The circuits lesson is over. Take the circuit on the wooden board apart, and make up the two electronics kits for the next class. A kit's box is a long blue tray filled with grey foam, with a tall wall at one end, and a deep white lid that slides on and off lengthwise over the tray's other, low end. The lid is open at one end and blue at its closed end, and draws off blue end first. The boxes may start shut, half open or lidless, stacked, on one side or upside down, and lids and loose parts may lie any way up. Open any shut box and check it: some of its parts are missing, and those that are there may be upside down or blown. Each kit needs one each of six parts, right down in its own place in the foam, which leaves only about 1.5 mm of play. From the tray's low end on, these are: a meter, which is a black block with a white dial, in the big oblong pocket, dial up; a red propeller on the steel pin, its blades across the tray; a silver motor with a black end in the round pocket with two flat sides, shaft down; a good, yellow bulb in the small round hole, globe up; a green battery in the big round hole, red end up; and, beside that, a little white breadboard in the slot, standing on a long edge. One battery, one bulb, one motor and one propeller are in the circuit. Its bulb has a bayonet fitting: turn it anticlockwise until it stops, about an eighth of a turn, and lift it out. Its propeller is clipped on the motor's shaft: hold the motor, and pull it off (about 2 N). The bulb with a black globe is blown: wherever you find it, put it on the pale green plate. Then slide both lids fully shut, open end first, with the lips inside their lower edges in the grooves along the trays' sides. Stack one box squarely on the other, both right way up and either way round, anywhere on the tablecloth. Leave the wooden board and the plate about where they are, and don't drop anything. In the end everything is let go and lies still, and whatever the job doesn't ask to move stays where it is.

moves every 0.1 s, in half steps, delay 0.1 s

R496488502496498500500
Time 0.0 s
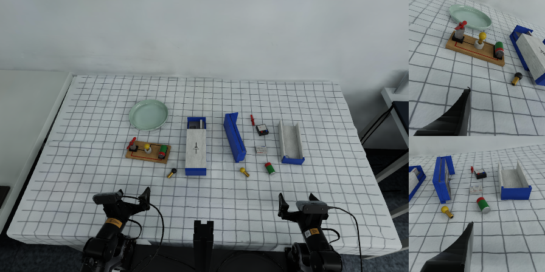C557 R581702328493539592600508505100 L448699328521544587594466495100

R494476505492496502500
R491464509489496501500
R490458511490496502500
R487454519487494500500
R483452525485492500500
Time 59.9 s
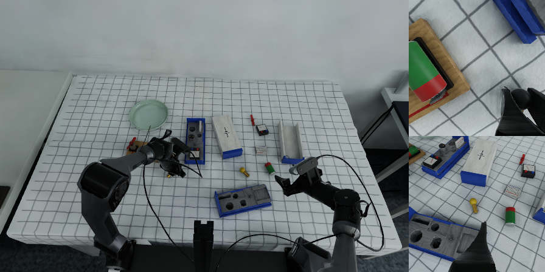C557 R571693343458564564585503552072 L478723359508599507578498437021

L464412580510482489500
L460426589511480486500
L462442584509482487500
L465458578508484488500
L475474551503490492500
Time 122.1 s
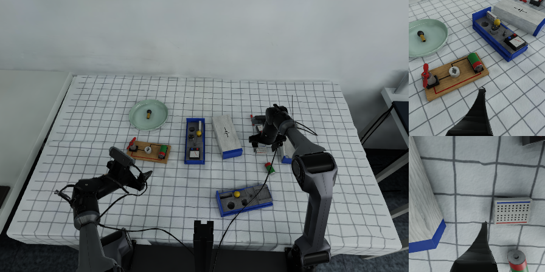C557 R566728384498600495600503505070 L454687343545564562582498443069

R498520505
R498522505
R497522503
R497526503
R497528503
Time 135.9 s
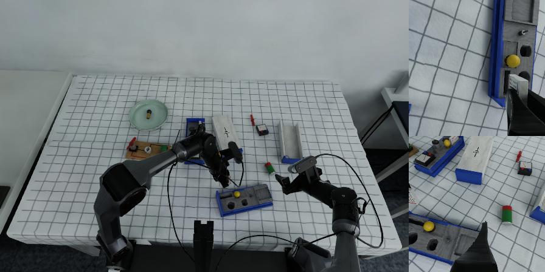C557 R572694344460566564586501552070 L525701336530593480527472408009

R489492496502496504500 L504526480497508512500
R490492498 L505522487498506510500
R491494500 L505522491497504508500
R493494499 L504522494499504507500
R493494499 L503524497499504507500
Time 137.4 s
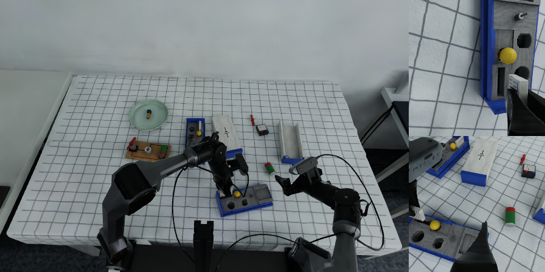C557 R571693343458565564585502553070 L527707331521595476522472407009

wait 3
L500506500
L501512497
L501512497
L501516497
L501520497
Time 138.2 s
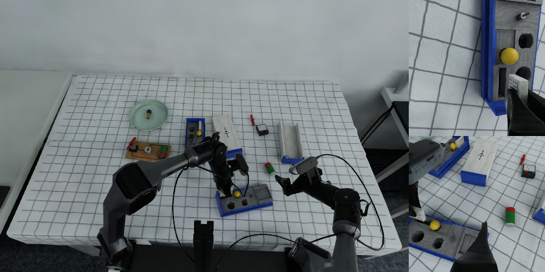C557 R571693343458565564585502553070 L527708331520595476523472407009

L501520497
L501520497
L500522496
L500518496
L500516496
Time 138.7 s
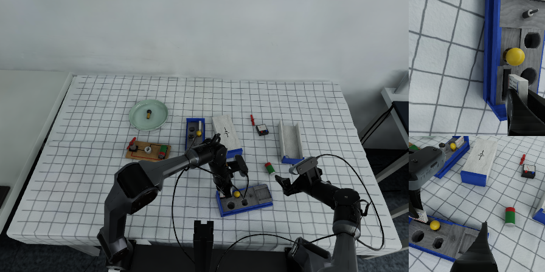C557 R571693343458565564585502553070 L527711331520595476524472407009

L501516497
L504514498
L505512502
L506508504
L509504505
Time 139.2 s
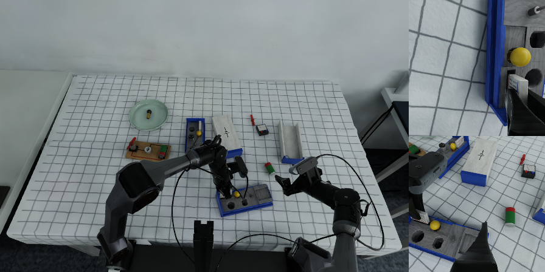C557 R571693343458565564585502553070 L527713331519595476524472407009

L509502505504500498500
L507502506505500497500
L505502502508500494500
L504504500509498491500
L500504500511498491500
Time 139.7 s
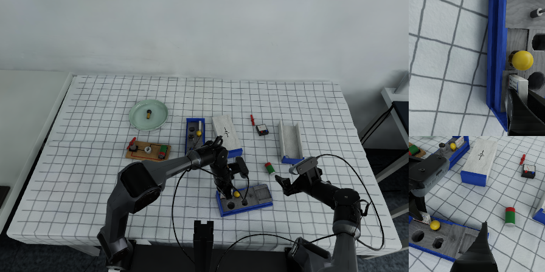C557 R571693343458565564585502553070 L528714331520595477523473407009

L500500500511498491500
L500498500515498493500
L500500500515500495500
L502500499516500497500
L500500500514498498500
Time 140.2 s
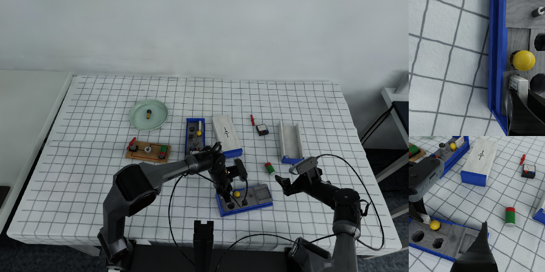C557 R571693343458565564585502553070 L527715331522596484523479405009

L499500498515498500500
L499498498515498500500
L499500498519498498500
L498502496519498498500
L501502497521500497500
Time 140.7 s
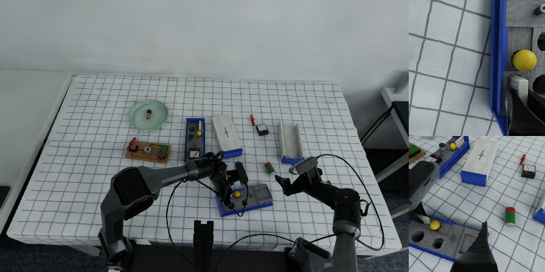C557 R571693343458565564585502553070 L527717330521598494523489403009

L501504497521500497500
L501502497514500498500
L499500498508498498500
hold
hold
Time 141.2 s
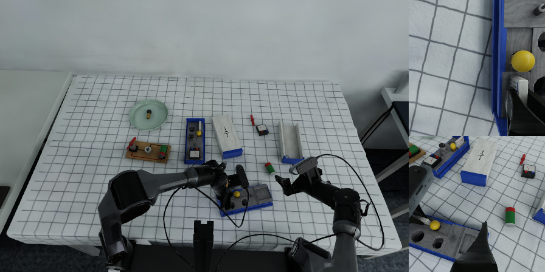C557 R571693343458565564585502553070 L528717329521598504523499403009

hold
hold
hold
hold
hold
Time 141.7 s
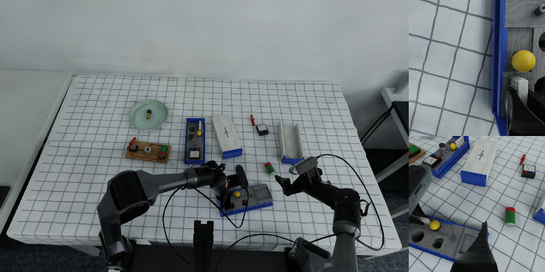C557 R571693343458565564585502553070 L528717329522597505524499403009

hold
hold
R496498528497504499500 L499500498500502500515
R493494556496510500500 L499500498500502500515
R496488581494516496494 L500500500500502500509
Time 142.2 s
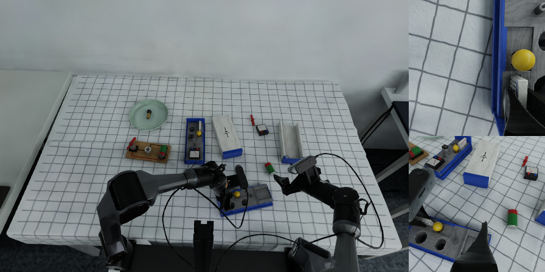C557 R568691346457564564584503554070 L527718328522598504524499403022

R503490591493522494494
R501490592493522494488 L501498502
R503494569496516495488 L501498502
R503500569496514495488
R499506575495514494488
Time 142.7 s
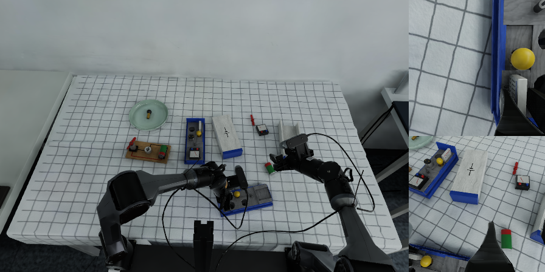C557 R567689361464568564589505545054 L527718328522598504523499403022

R496504588493516494488
R501504570496514495493
R501510570497514495500 L498488501
R499518575497514493500 L496478500
R496522588495516494500 L493470499
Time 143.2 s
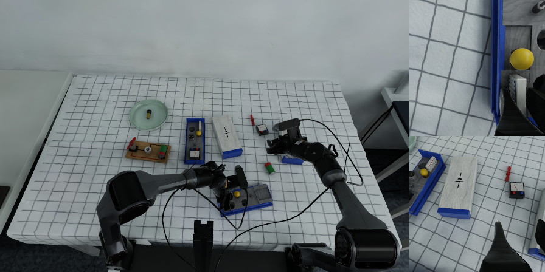C557 R566691375471572563593506536040 L527717328522597505523499403022

R499518569497512495500 L496476500
R498522567500510496500 L493470499
R496530572500510496500 L489464501499498498500
R494534582499512494500 L487456500
R498526563500510496500 L489466501
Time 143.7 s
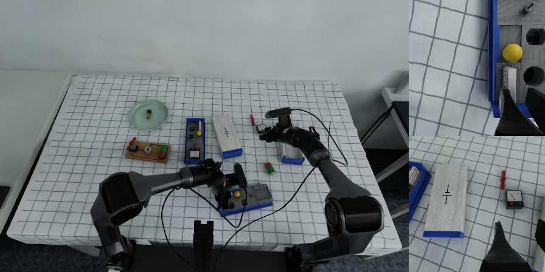C557 R564696390477576561596506528040 L525711328523597504523499403022

R497530561500510496500 L479468503503494497500
R495536566500508496500 L468466506504490494500
R492544579500510496500 L458464509506488493500
R495534560500508496500 L464476508505488496500
R494536558500506496500 L455480512506486493540
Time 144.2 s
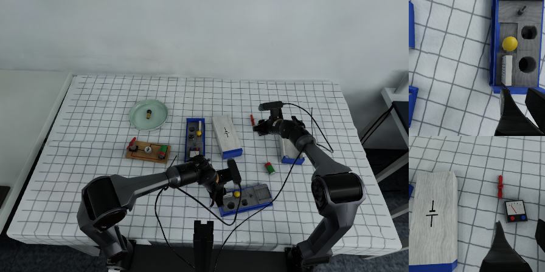C557 R563706404484579559598505519040 L520702328527596508527500404022

R494542562500506496500 L441478516508482490540
R492552570500508496500 L430472519511478486533
R493542552501506497500 L448478517508482490514
R493542552501504497500 L445482519509482487505
R493542556503504497500 L435482521511480486500
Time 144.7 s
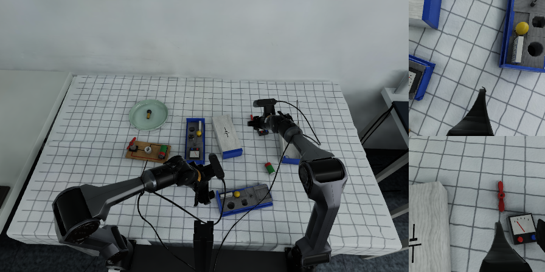C557 R562715413488581558599505514040 L509697330533593515537502407069

R491546561502506495500 L427482523512478483500
R492544554500504496500 L425482524512476483500
R493538547500504496500 L425482524513476481500
R496532539 L429484522512478483500
R498520525 L428486520512478483500
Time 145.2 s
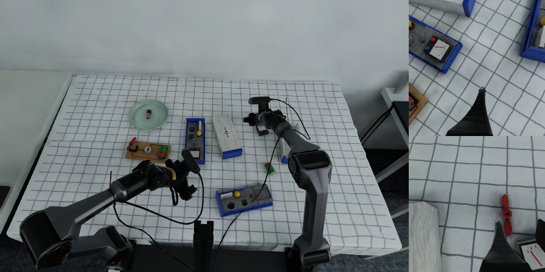C557 R561724425492581558600504509040 L491693334540587530553505416069

R499510512 L424488522513478481500
R498504505 L428490520511478482500
R500502504 L428490520512480483500
R500502504 L426488521514478483500
R499502503 L430490519512480483500
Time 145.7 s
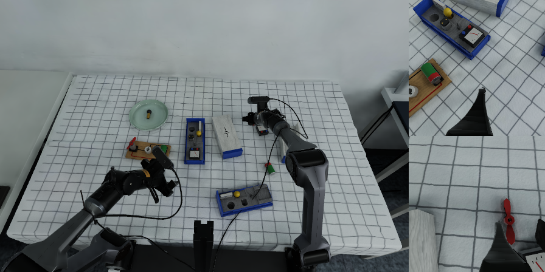C557 R561725426492581558600503509040 L475690338544578545567505426069

L432492514510482484500
L441494510508484483500
L450496506507488486500
L460496505505490487500
L477498502502496490500
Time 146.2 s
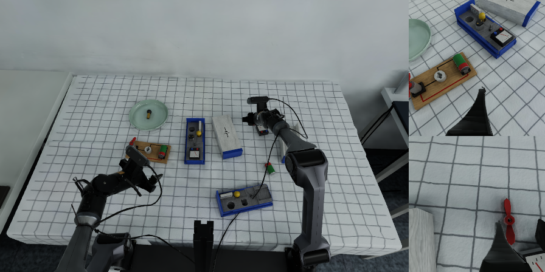C557 R561726426493581558600502510040 L461688341544569557577503437069

L482500499501496493500
L485500500501496493500
L485500500500496491500
L487500500500496491500
L490500498498498492500
